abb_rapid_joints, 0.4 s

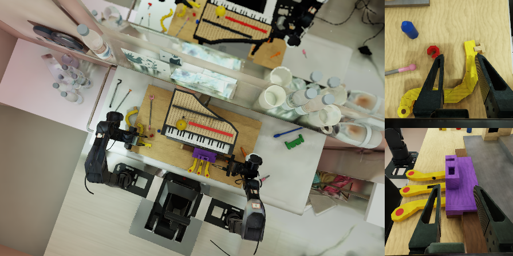R joints 13 104 -53 -6 76 -44, 286 -95 138, -8 98 -19, 100 8 -1, 35. L joints 16 101 -73 71 -48 108, 250 272 115, 7 -76 -64, -100 -7 -3, 33. Camera 329 46 1296, 6 2 -100, 36 -93 0
T_ROB_R: MoveAbsJ [12.9,103.6,-53.3,-6.1,76.5,-44.1], vmax, fine, tool0;
T_ROB_R: g_MoveTo 34.9;
T_ROB_L: MoveAbsJ [15.5,101.0,-73.2,71.3,-48.4,107.6], vmax, fine, tool0;
T_ROB_L: g_MoveTo 32.9;

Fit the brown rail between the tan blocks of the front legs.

T_ROB_R: MoveAbsJ [13.5,102.6,-51.7,-8.7,76.9,-42.7], vmax, fine, tool0;
T_ROB_R: g_MoveTo 36.0;
T_ROB_L: MoveAbsJ [21.2,101.0,-74.2,77.7,-47.2,115.9], vmax, fine, tool0;
T_ROB_L: g_MoveTo 33.0;
